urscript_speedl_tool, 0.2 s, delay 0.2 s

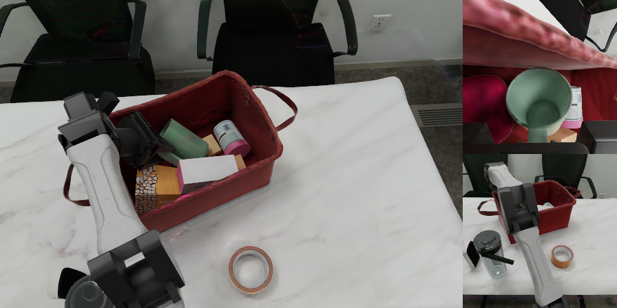R -152 658 355, 43 75 51, 67 -64 37, 33. Camera 765, -1 88 47, 100 1 0

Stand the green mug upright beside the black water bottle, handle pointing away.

speedl(in_tool([-0.003, 0.001, 0.001, -0.03, 0.01, 0.01]), a=5)
rq_move(255)
